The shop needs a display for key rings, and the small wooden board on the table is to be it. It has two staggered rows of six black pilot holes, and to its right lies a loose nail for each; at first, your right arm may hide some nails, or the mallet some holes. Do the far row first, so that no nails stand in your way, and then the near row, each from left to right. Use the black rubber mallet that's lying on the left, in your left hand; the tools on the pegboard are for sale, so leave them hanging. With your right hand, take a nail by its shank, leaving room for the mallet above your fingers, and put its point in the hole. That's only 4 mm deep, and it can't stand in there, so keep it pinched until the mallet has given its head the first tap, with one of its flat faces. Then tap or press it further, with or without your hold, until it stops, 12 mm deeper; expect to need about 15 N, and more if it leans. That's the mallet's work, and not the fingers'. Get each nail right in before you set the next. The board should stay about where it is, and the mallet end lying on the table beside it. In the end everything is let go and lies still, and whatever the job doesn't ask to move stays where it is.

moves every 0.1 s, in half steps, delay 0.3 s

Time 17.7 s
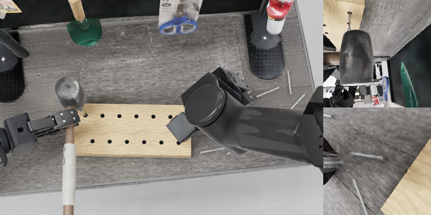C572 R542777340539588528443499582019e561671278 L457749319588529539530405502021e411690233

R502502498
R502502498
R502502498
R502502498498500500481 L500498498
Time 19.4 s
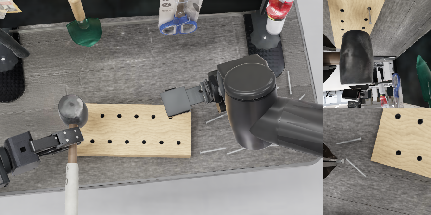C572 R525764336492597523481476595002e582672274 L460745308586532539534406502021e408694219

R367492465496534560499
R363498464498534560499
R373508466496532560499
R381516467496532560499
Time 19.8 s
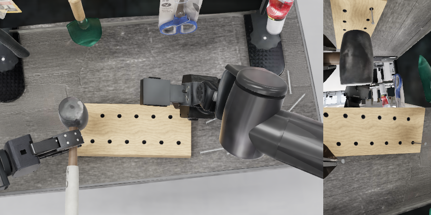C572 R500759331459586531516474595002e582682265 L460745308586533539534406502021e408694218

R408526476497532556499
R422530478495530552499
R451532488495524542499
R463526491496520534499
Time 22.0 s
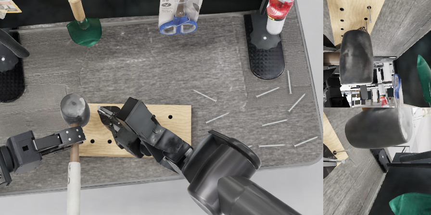C572 R468766326428547552559501581002e564700244 L462745311586533538535406503021e410694222

R506512503 L516524514
R506510503 L506530499
R504510501 L498536488
R500506498 L500534484
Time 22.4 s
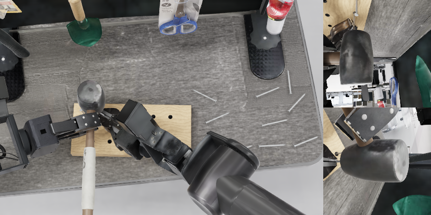C572 R468767326428546552559501581002e563700246 L468748318587533536535406503021e414694229

R500508498 L500534482
R499510496e502494514 L500536482495502505490
R499508496e502494514 L498534482493502507490
L498528482493502505490
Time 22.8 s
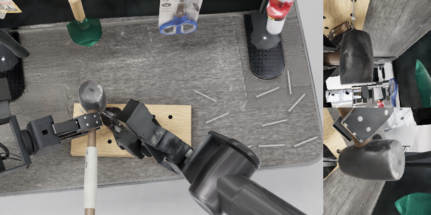C572 R468768327428546552559500581002e563699247 L468750318588531537533405501021e415693231

L500526482495502505490
L500526482495502505490
L500524484495502505490
L498524484495502505490
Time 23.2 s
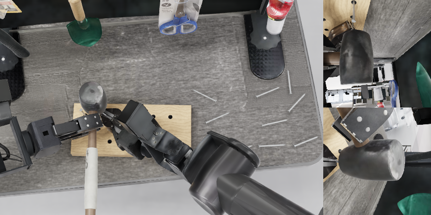C572 R468769326429547552559500581002e563699248 L468752318587531537533406501021e415693231

L498524482495502505490
L498524482495502505490
R501500496500500500518 L494532481495502505490
R503500494500500500518 L491538479493502505490
R520494488498494486514 L491538479493502505490
R540492487498488471500 L494534481495502505490
R559478493499482462500 L494532481495502507490
R573476495498478453500 L496530481493502507490
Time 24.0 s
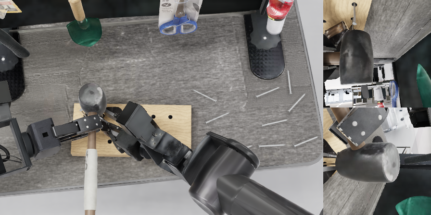C572 R469769324429550549557499582018e566698249 L467753317588531537533405501021e415693231

R589472501498474449500 L496530481493502505490
R598472508499472445500 L496532481493502505490
R607478518497472441500 L496534481493502507490
R606478526499472443500 L497534479493502507490
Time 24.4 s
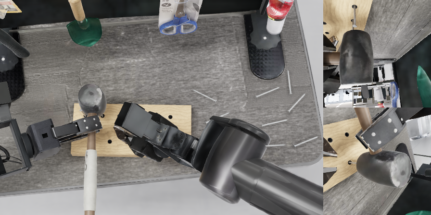C572 R482767320442573536540487591018e577691256 L467753317588531537533405501021e415693231

R605482532499472443500 L497534479493502507490
R605488532499472441500 L497536479493502507490
R596494534499472441500 L495538477493502507490
R588498535499472441500 L495542473493502507490
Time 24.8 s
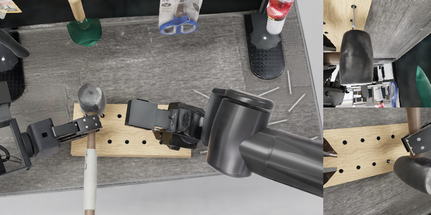C572 R503765320469593522513481597018e581679268 L467753318588530538532405501021e415693232

R576502536499470441500 L496544471493502509490
R566506535499470441500 L494546471493502509490
R547510530499472445500 L494548469493502509490
R529512526500474450500 L494550467491502509490
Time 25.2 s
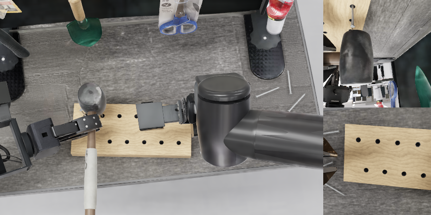C572 R522767323506599516484486598018e573669278 L467753318588529538531405500021e415693232

R512512520501478460500 L494550467491504509490
R502512514500482468500 L494548467491504511490
R499506510500490482500 L494548469489504511490
R497502506501496494500e491514493 L494548469489502511490
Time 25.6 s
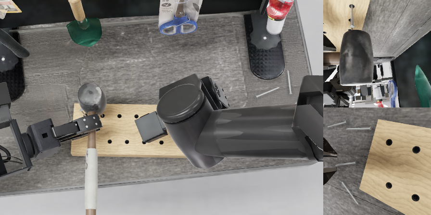C572 R529770327537591517463497593018e558665281 L467754318588528539530405499021e416693232

Re507510495 L492548469489502511490
R504502499 L494548469491502511490
L494548469491502511490
L492548469491502511490
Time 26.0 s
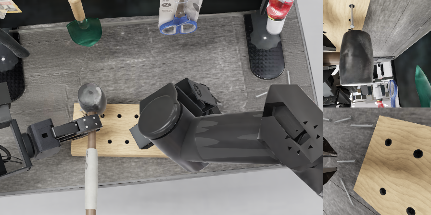C572 R529771328543588519458501591018e551666280 L467754318588528538530405499021e416693232

R499498504 L492548469489502511490
L492548469489502511490
L492548469491502511490
L492548469491502511490
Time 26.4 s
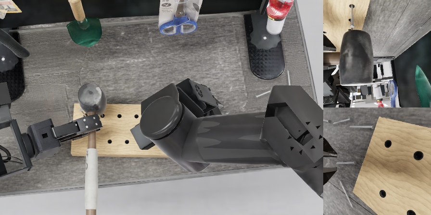C572 R529771328543588518459501591018e552667280 L467754318588528539530405499021e416693232

L492548469491502511490
L492548469489504511490
R500514500 L495530479489504511490
R500530500 L495510489491502511490
R499534496500498500500 L497498494493502511490
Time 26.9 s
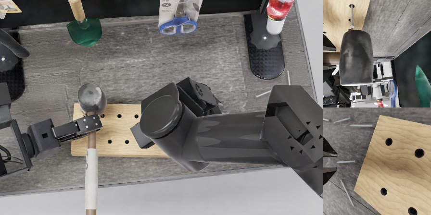C572 R529770328543588519459501591018e551668279 L467754318588528539530405499021e416693232

R499530494 L498486500495502505490
R501524494e500526482 L500478502
R501520494e504526484 L500472502
R502516488 L498482500
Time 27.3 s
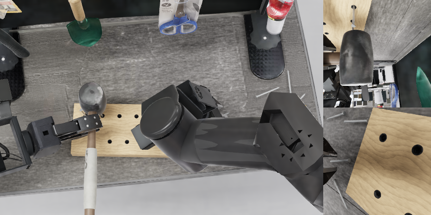C572 R529776328543588519459500591018e549671277 L467753318587535536536407504021e415693232

R503508492 L499498496
R501504496 L499502496
R501502496 L499502496
R501502496 L501502496
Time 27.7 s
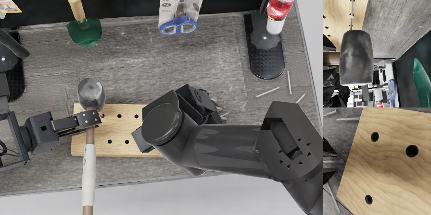C572 R529778328543588520458500591018e549674275 L467749319587534536536407503021e414693232

R501504496
R501502496
R501502496
R501502496
R501502496
R500502498500500500481 L500496498
R500502500500500500481 L501492496
R500502500500498500489 L499488490
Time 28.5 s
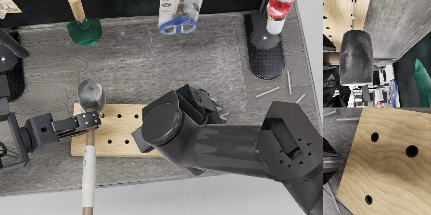C572 R529778328543588520458500591019e549674275 L467749318587534536536407503021e414693231

R500496502e510504499 L502486484
R500482502502506512500 L503488476
R499470496502516529500 L504490472
R494456503503522541499 L502492470
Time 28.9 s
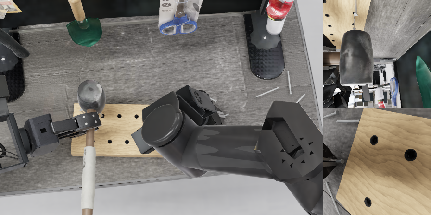C572 R529777328543588520457500590002e553673276 L467747316587535536536407503021e413694228

R483448506504526547499 L504492470
R465446504505530553499 L503494474
R452452498507530557499 L503498478
R438460492505530559499 L500500486
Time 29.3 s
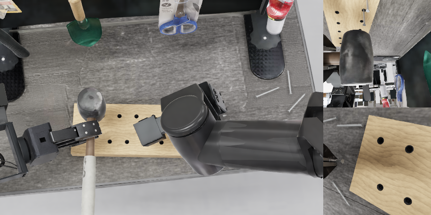C572 R526770327521596518471489595002e566672277 L468745311587534536536407503021e412695223

R433470489503532557499 L501500492
R423478490503532557499
R417484487503530559499
R415494485503530559499e502576420
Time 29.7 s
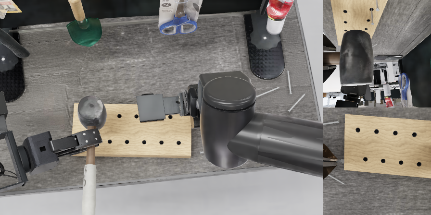C572 R513761327485596522499477597002e580677271 L468744308587534536536407503021e412696219

R417502485503530559499e489576414
R416514481501530559499
R421522486501530559499
R435528490499530554499
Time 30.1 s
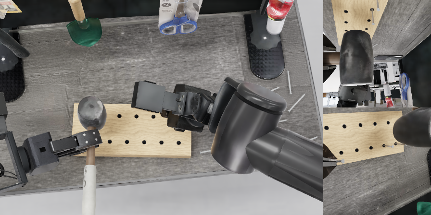C572 R495757327452581533528478593002e581689258 L468744308587534536536407503021e412696219

R447532489498528548499
R463530493499522538499
R472528494500518532499
R488518498500510518499
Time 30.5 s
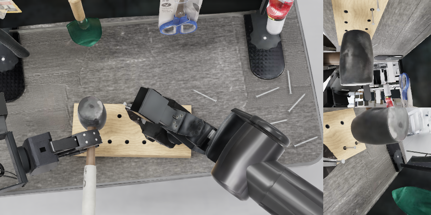C572 R481760326432557547552492585002e576699244 L468744308587534536536407503021e412696219

R496512498e496500503
Re505496511
R501498504
R501498504
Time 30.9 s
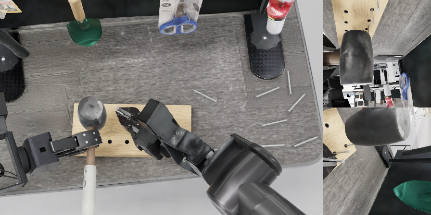C572 R477764325429547552559501580002e571702239 L468744308587534536536407503021e412696219

R501498504
hold
hold
hold
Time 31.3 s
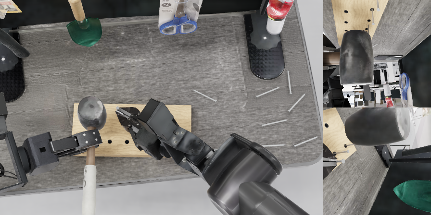C572 R477764325429547552559500581002e571702239 L468744308587534536536407503021e412696219

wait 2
R500510500498500498499 L505500507
R498520500 L512502514
R496518499 L528506530
R496512499 L539512543
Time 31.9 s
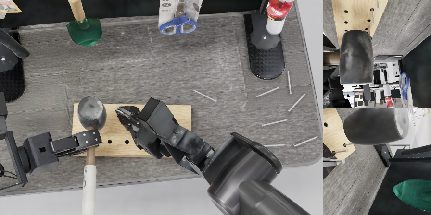C572 R478764326429547552559500581002e571702240 L469744308587534536535407503021e413696220

R498508500e502494514 L539514543
R498508500e504494517 L531516538
R502508502 L516524518
R500506502 L506528501
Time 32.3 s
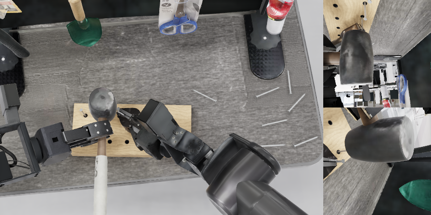C572 R477767325429548552560501580002e569701241 L475747315587534536535407503021e416697225

R500506500 L497534490
R500508498 L498534486
R500508498 L496534485495502505490
R499510496e502494512 L496534483495502507490
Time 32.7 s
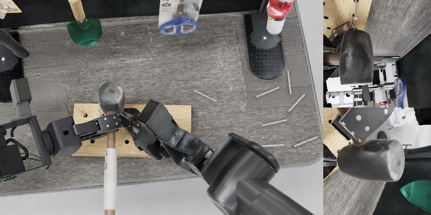C572 R477768326429547552559500581002e569701243 L477750317587532537534406502021e419696229

R498506498e504494513 L496528485495502505490
L496526485495502505490
L496524485495502505490
L496524485495502505490
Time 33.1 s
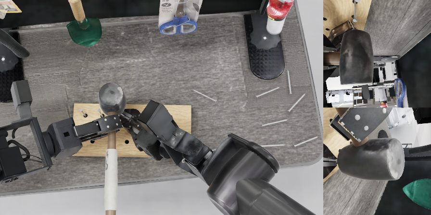C572 R478769326429548552560500580002e569700243 L477752317587532537533406502021e419696229

L496522485495502505490
L496522485495502505490
L496522487495502505490
L496522487495502505490
R502500496500500500518 L494530483495502505490
R505500495500500500518 L492536481495502505490
R520494488496494485514 L492538481495502505490
R536488484493490473500 L492534483493502507490
R562472490497484463500 L492530483493502507490
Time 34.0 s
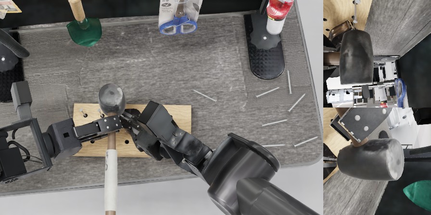C572 R478769326429547552559500581015e572699245 L477752317588531537533406501021e419696230

R580472488495480457500 L492530483495502507490
R607470496492478451500 L494530483495500505490
R621470501493476447500 L494532483495500507490
R635472513495476445500 L494532483493502507490
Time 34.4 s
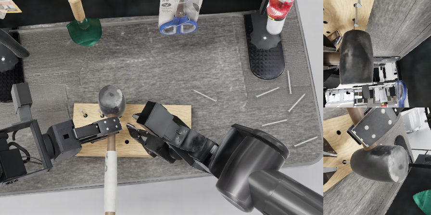C572 R489768320439568541549492587018e582695249 L477753317588531537533406501021e419696230

R639476518495476445500 L492532483493502507490
R644484524493476445500 L492534483493502507490
R642488526493476445500 L494534481495502507490
R635492529495476443500 L494538481495502507490
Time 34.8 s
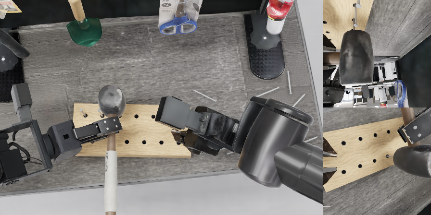C572 R515765318464590525528485595018e592683258 L477753317588531537532405501021e419696230

R629496529495476443500 L493540479493502507490
R611502528493476445500 L493542477493502509490
R599506529493476445500 L491544475493502509490
R567510527493476447500 L491546473493502509490
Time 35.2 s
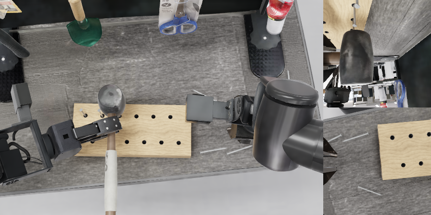C572 R542766320499599514504486599018e594671269 L477753317588529538531405500021e419696230

R548514522494478451500 L492548471491502509490
R518512518495480461500 L492548471491502511490
R505512511496484467500 L492548471491502511490
R495506509500490484500 L492548471491502511490
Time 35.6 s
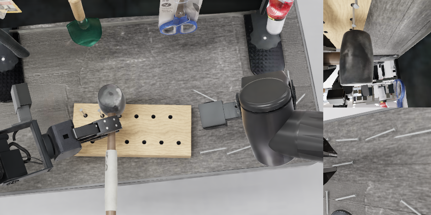C572 R559769324534594509485496599018e585666276 L477753317588528538531405500021e419696230

R493502505501496496500 L492548471491502511490
R499498506 L492548471491502511490
R499498504 L492548471491502511490
R498498502 L492546471491502511490
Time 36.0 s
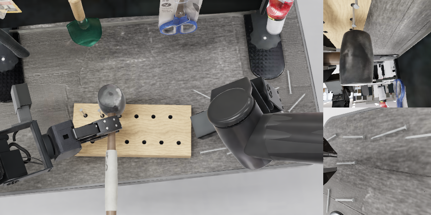C572 R560771325546588510478501598018e576666279 L477754317588528538531405500021e419696230

L492546471491504511490
L490546470491504511490
L490546470491502511490
L490546470491502511490
L490546470489502511490
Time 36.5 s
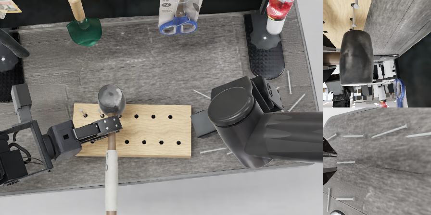C572 R560770325546588510478501598018e576666279 L477754317588528538531405499021e419696230

L489546472489502511490
L489546472491502511490
R498514502500498500500 L490530481491502511490
R498528502 L493514491491502511490
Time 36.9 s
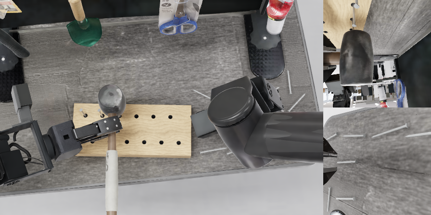C572 R560770325546588510478500598018e575667279 L477754317588528538531405500022e419696230

R499534496 L494502497491502509490
R499532494498498500500 L498490504495502507490
R499526492 L499480504
R501520490 L500472502
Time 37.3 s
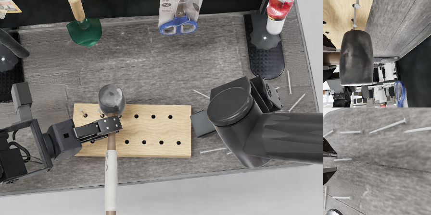C572 R560774326545588511477500597018e574668278 L477753317587533536534406503022e419696230

R499512492 L498482500
R499506496 L496496498
L498502498
hold
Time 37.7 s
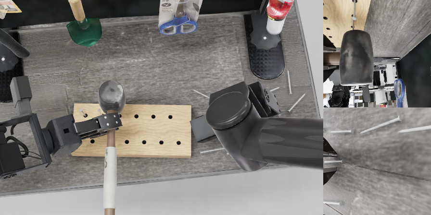C572 R560778325546588511476500597018e572671277 L477749318587535536536407503021e419696230

hold
R500502498500500500482 L498496500
R500502498500500500482 L498492498
R500504498500500500490 L499488490
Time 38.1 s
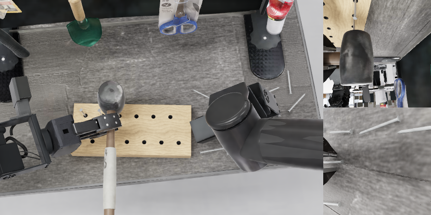C572 R560778325545588511476500597018e572671277 L477750317587535535536407503021e418696229

L500486482
R494486497502506514500 L501488476
R491470495506512529500 L501488474
R476452499508520545499 L502490472
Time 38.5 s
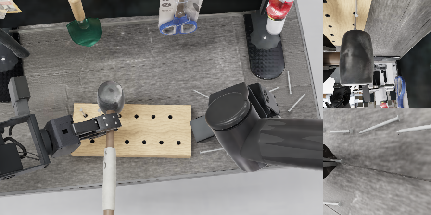C572 R560778325545588511476500597002e575670277 L477747316587535535536407503021e418697227

R460444501509526554499 L502492470
R428446499511528560499 L501494474
R408452494512528564499 L501496478
R384464489512528564499 L500498486
